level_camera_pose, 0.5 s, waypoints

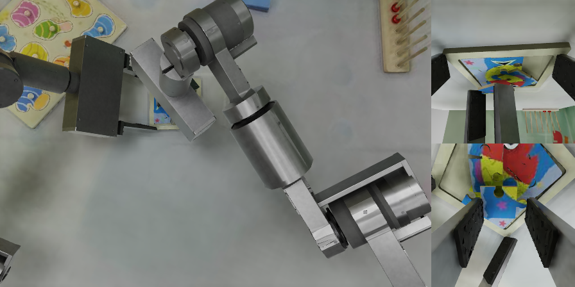R -78 751 134, -14 99 -5, 62 5 -78, 37. L -116 767 150, 65 76 -5, 7 1 100, 94. Camera 789, 2 100 9, 100 -2 0
R481688284486599495562505422037 L471692288565576495507501600094

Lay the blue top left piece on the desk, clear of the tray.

R519688275486599495562505422034
